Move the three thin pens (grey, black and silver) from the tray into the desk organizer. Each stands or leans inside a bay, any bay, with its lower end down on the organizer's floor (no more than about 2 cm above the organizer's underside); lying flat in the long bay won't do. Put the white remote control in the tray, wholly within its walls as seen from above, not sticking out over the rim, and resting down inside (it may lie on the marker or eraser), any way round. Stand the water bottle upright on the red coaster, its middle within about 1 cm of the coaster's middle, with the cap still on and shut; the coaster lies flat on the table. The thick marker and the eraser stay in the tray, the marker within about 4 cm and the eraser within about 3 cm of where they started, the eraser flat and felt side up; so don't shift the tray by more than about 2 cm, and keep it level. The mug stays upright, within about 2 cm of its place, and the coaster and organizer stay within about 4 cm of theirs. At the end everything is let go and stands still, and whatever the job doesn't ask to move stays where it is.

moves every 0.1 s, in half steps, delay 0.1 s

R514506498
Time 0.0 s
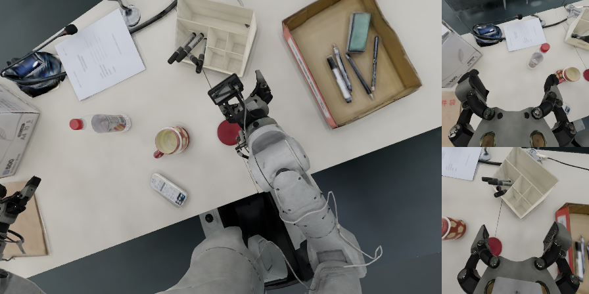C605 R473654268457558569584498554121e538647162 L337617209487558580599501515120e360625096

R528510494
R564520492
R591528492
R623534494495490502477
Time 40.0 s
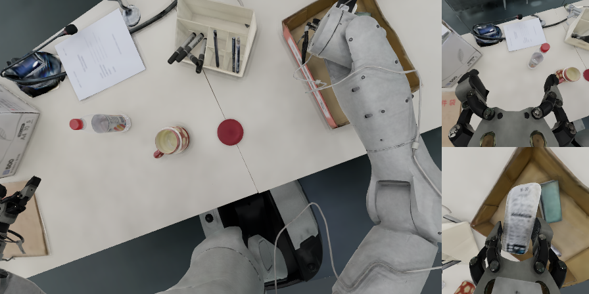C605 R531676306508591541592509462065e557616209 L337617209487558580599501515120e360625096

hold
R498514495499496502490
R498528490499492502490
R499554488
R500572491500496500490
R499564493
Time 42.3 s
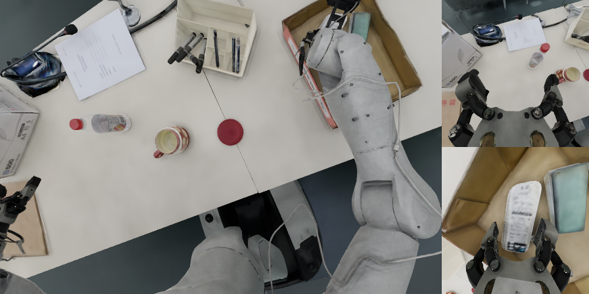C605 R530690304505591542594510467082e554622205 L337617209487558580599501515120e360625096

R500440478
R501430480
R501430480
R502448487e513492496
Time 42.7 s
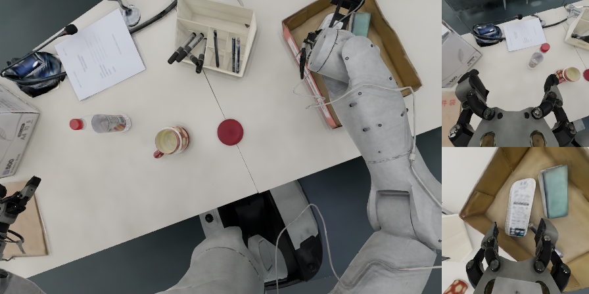C605 R529679300505591542594510467082e560619203 L337617209487558580599501515120e360625096

R501466494e503502495
R498488495
R499496497
hold
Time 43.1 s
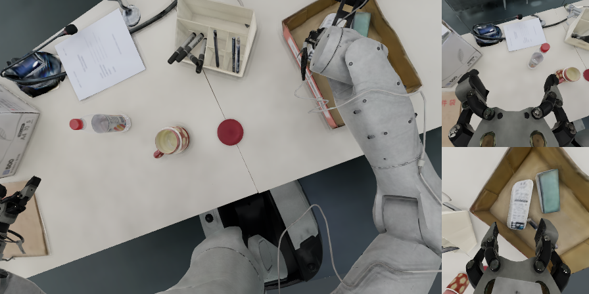C605 R529673299505591542594510467082e562618203 L337617209487558580599501515120e360625096

hold
hold
L505514503503502499500
L512528504506504501500
L524562510513510500500
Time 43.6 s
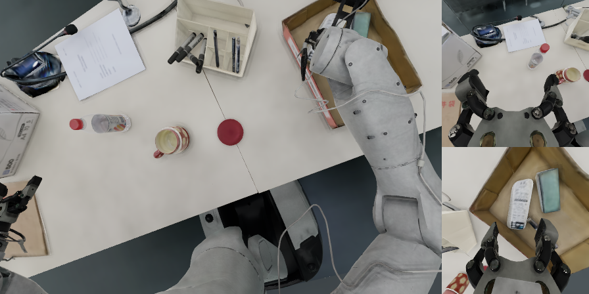C605 R529673298505591542594510467082e562618202 L337618209487557581599502514120e362626095

L537584516521514497500e564530452
L547610523525518495500e572530453
L551618528529522496500
L555620534528522494494
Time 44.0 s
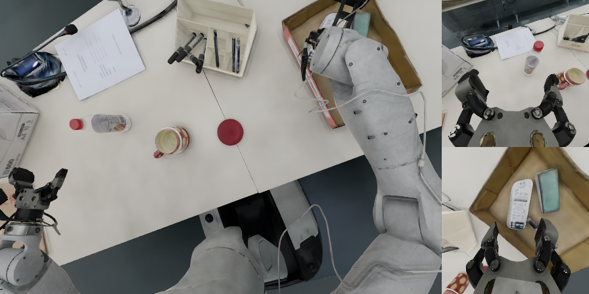C605 R530673298505591542594510467082e562618202 L344633214497540592600502502120e373631088

L555616538526522493494
L552606539521518495491
L547596539518514495494
L536566531511510496500
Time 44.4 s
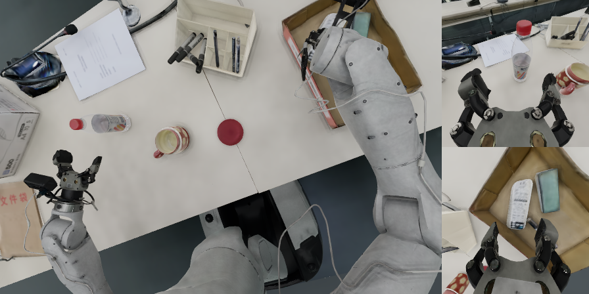C605 R530673298505591542594510467082e562618202 L355655222511522597599501488112e381636090

L523548521504506497500
L510518512
L504508504
hold
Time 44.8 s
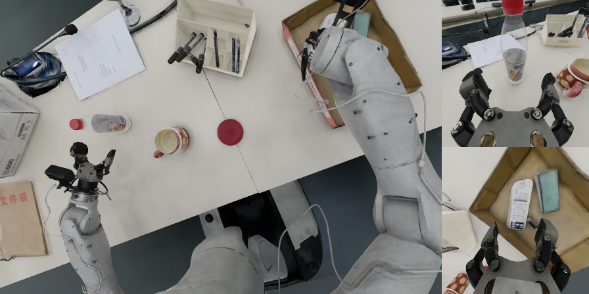C605 R530673298505591542594510467082e562618202 L359663225515518597599500485110e382638094

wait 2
L504502513
L505504525
L510508552501498498500
L510514570
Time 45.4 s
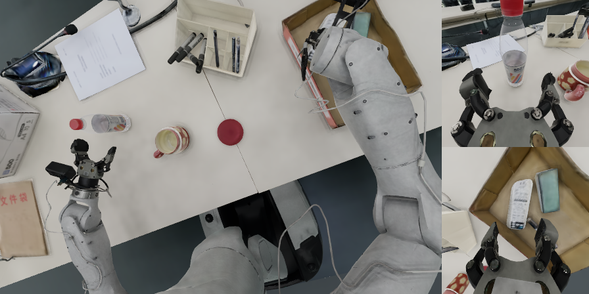C605 R530673298505591542594510467082e562618202 L359663229515518597599500485110e382639098

L514512570
L508508560
L505504543
L505502531
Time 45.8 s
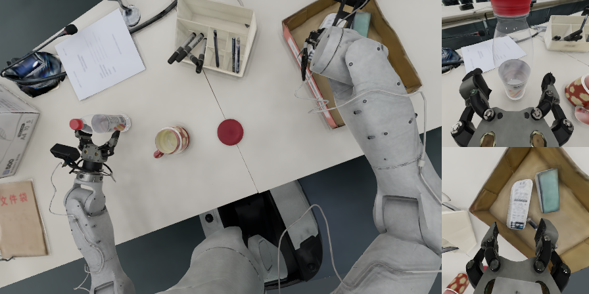C605 R530673298505591542594510467082e562618202 L361666242515518597599499485110e382641109

L502502519
L501502512
L500502504500498500460
L499500502500498500460
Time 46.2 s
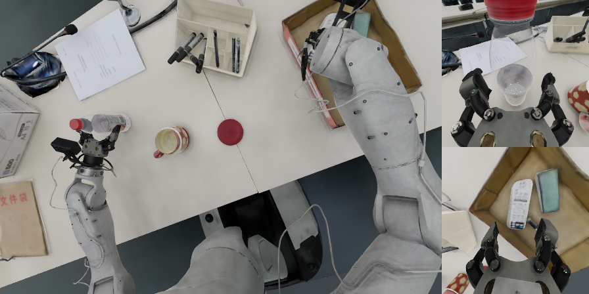C605 R530673298505591542594510467082e562618202 L362666245515518597599499485104e382641112

L500500500500500500460
L500500500500500500460
L500500500500500500460
L500502500500500500460
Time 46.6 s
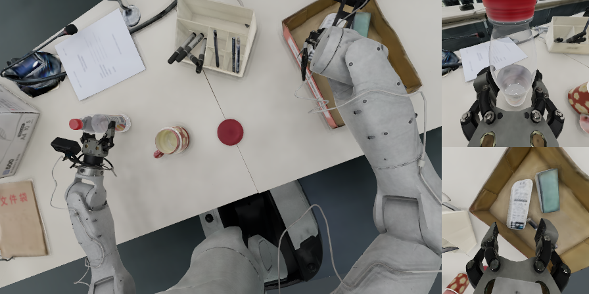C605 R530673298505591542594510467082e562618202 L362666245514518597599499486069e382641112

L500500500500500500460
L500500500500500500460
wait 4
L500490500
L500480500
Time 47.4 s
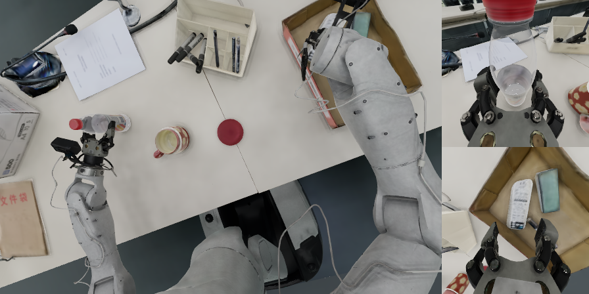C605 R530673298505591542594510467082e562618202 L362666245514518597599499486068e383641112

L520470510
L538466521
L580462537
L607460546502498501490
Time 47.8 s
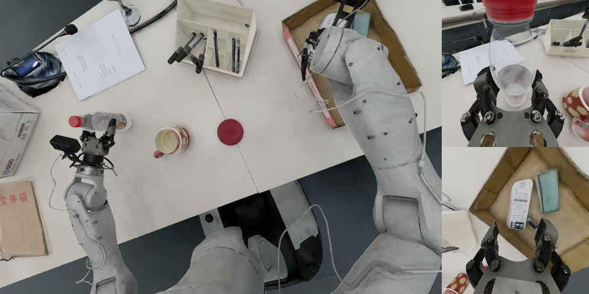C605 R530673298505591542594510467082e562618202 L367662248513519597599500486068e385642113

L626458543
L630462536504504497490
L630472527504506497490
L630474522503508499490
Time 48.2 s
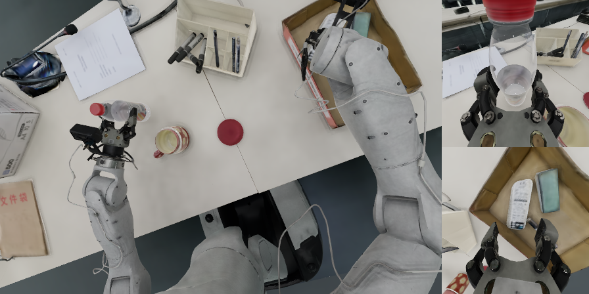C605 R530673298505591542594510467082e562618202 L391656256514519597599500486068e395644117

L633480511501512498490
L634484504501512498490
L631492494501516498490
L632496485501518498490
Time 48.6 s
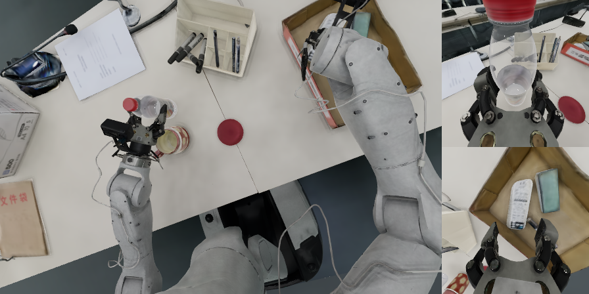C605 R530673298505591542594510467082e562618202 L417653258521519596598500479068e404645118

L627502474502520501490
L630504464501522498490
L622512453501522498490
L619516445501522498490
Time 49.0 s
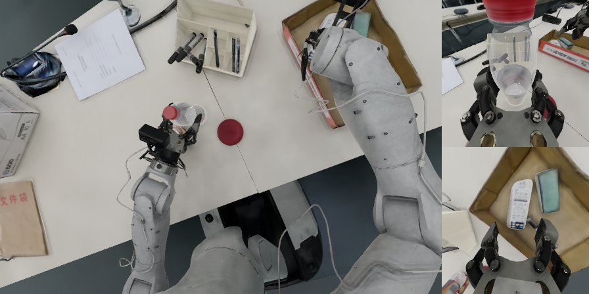C605 R530673298505591542594510467082e562618202 L442655252534519592594500465068e408645116

L600520443501520498490
L584518444501516498490
L552514459500508500490
L532510471e497500483
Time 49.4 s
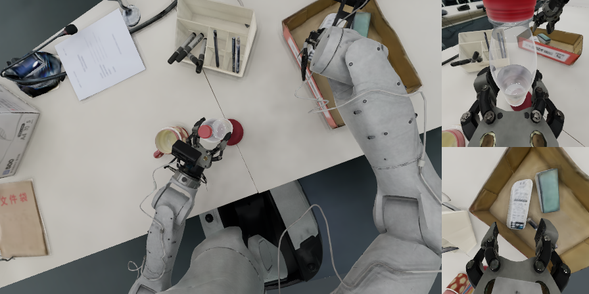C605 R530673298505591542594510467082e562618202 L461659241546519587589500454068e411645110

L511502487e493500492
L505498494
L500494500
L500494500
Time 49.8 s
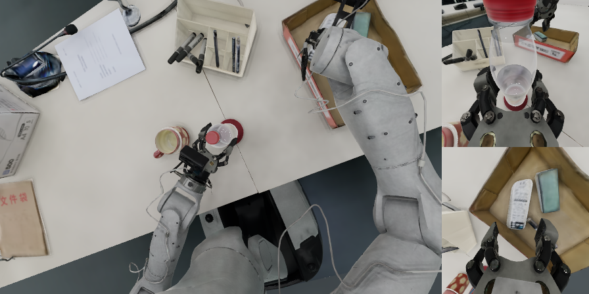C605 R530673298505591542594510467082e562618202 L464660238546519587588500453068e410645108

L499496502
L499496502
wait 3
L500508500
L500516500
L501528498
L500530500
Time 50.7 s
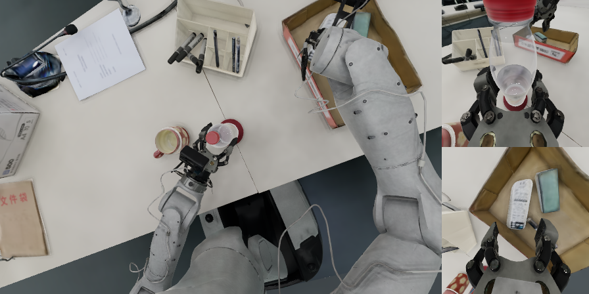C605 R530673298505591542594510467082e562618202 L464661238546518587588499453068e410645108

L500524500
L500514500
L500506500500502500531
L500504500500502500531
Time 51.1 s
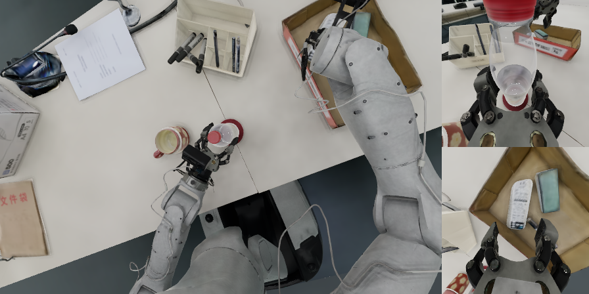C605 R530673298505591542594510467082e562618202 L464665238546518587588499453070e410645109

L500502500500500500526
L499506497499500502508
L499506497
L499506497
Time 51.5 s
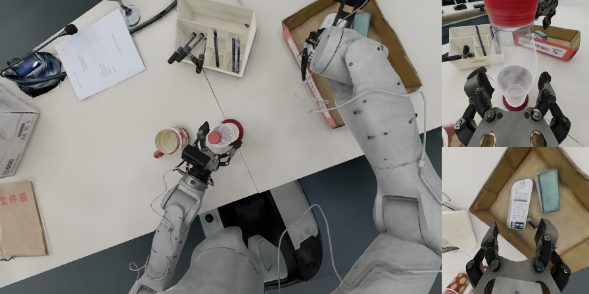C605 R530673298505591542594510467082e562618202 L464665238546517587588499453098e410645109

L501504498
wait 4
L494498490
L490496479
L477492457
L467486441
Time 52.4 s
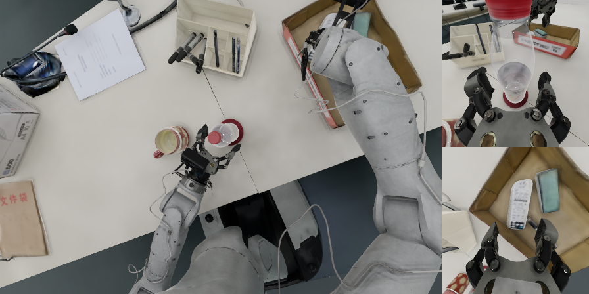C605 R530673298505591542594510467082e562618202 L463665235547518587588500453098e408645105

L461486431
L462484432
L471488450
L482490469
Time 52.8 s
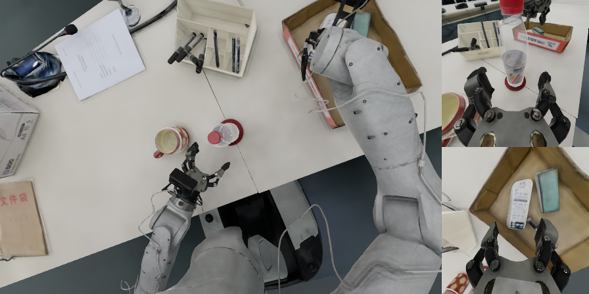C605 R530673298505591542594510467082e562618202 L456662222547518587588500453098e403642093

L492492485
L496496496
hold
hold
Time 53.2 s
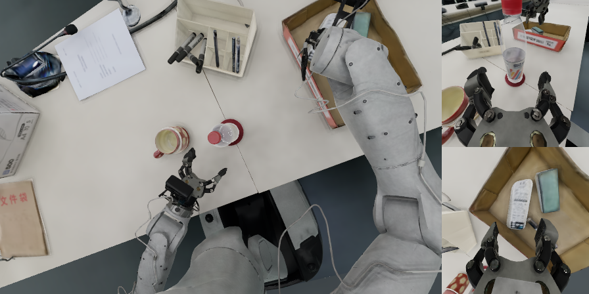C605 R530673298505591542594510467082e562618202 L454662219547518587588500453098e402641089

hold
hold
hold
hold
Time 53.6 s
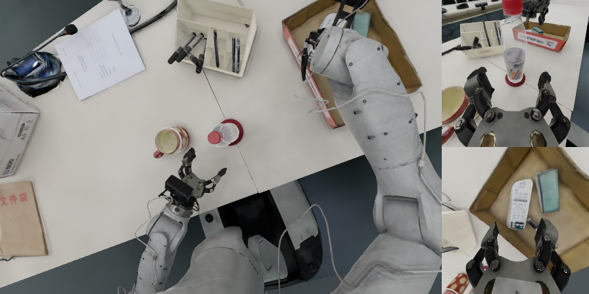C605 R530673298505591542594510467082e562618202 L454661219547518587588500453098e401641089

hold
hold
hold
hold
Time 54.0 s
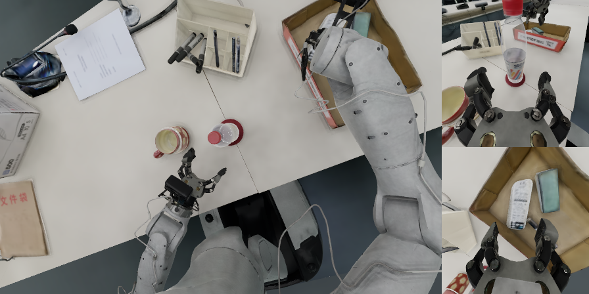C605 R530673298505591542594510467082e562618202 L454661219546518587588500453098e401641089

hold
hold
hold
hold
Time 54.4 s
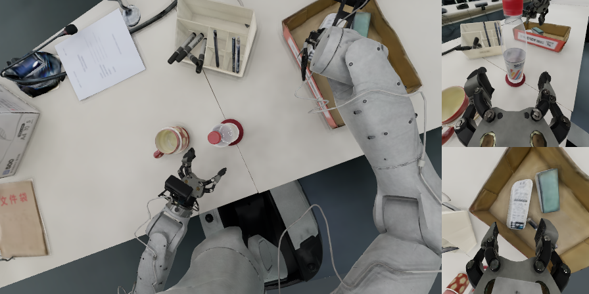C605 R530673298505591542594510467082e562618202 L454661219546518587588500453098e401641089

done
